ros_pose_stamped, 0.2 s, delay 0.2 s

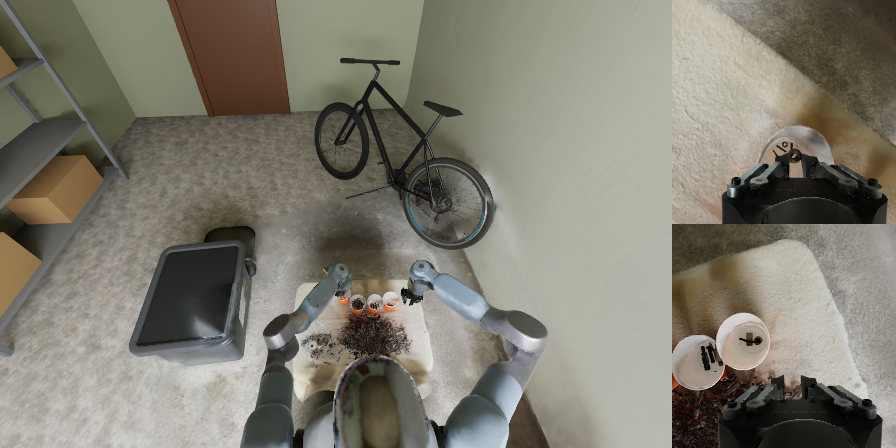R 544 -275 145, 9 1 -100, -33 -94 -4, 18. L 665 4 48, 24 -8 -97, 56 -80 21, 15. Camera -48 61 1356, 67 -3 -74, -5 -100 -1
right_pose: {position: {x: 0.5441, y: -0.2749, z: 0.1449}, orientation: {x: -0.985, y: 0.169, z: -0.042, w: 0.014}}
right_gripper: {position: 0.0178}
left_pose: {position: {x: 0.6651, y: 0.0044, z: 0.0477}, orientation: {x: 0.944, y: 0.303, z: 0.104, w: 0.078}}
left_gripper: {position: 0.0151}

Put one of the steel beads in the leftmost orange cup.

right_pose: {position: {x: 0.5440, y: -0.2750, z: 0.1448}, orientation: {x: -0.985, y: 0.169, z: -0.042, w: 0.014}}
right_gripper: {position: 0.0173}
left_pose: {position: {x: 0.6651, y: 0.0067, z: 0.0425}, orientation: {x: 0.944, y: 0.304, z: 0.103, w: 0.075}}
left_gripper: {position: 0.0000}
